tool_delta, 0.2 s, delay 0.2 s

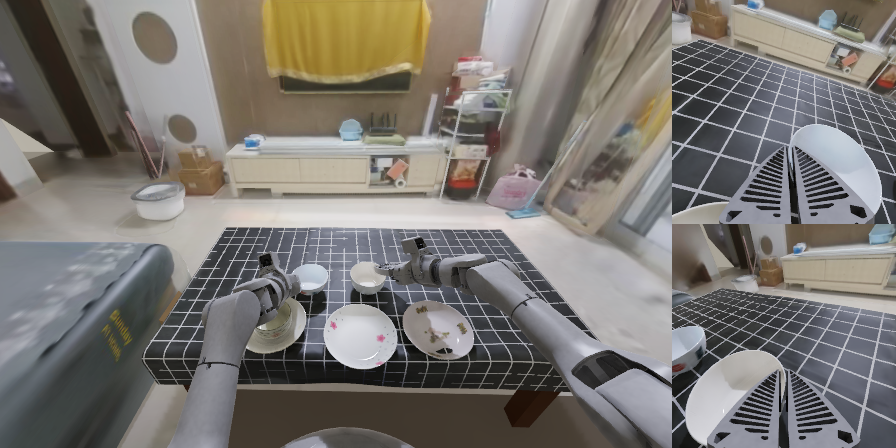R 142 624 683, -52 56 65, 83 13 54, 7. L -143 625 634, 6 61 79, 95 -29 15, 5. Base. Camera 675, 0 55 84, 100 0 0

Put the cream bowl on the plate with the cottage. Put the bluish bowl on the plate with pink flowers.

R504495498500499499493 L503502497500500501495 B500500500
